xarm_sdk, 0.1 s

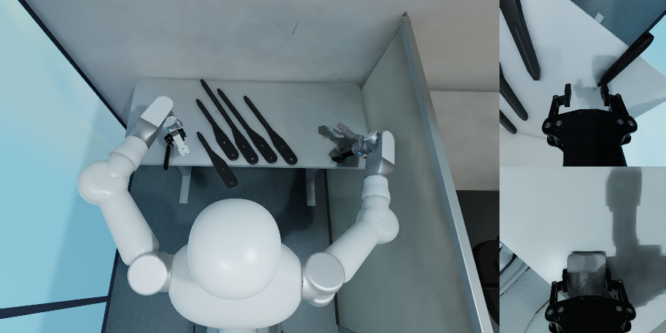R 563 -440 17, 24 26 -94, 74 -68 0, 57. L 554 312 92, 7 4 -100, -57 82 0, 46. Camera -4 -19 1202, 38 0 -93, 5 -100 2
right.set_servo_cartesian([563.1, -439.8, 17.1, 179.9, -20.4, 47.5])
right.set_gripper_position(691)
left.set_servo_cartesian([554.0, 312.3, 92.1, -179.7, 4.7, -145.0])
left.set_gripper_position(555)

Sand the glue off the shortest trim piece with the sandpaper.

right.set_servo_cartesian([564.4, -441.4, 16.4, 179.9, -20.3, 51.9])
right.set_gripper_position(556)
left.set_servo_cartesian([554.0, 312.3, 92.1, -179.6, 4.6, -145.0])
left.set_gripper_position(557)
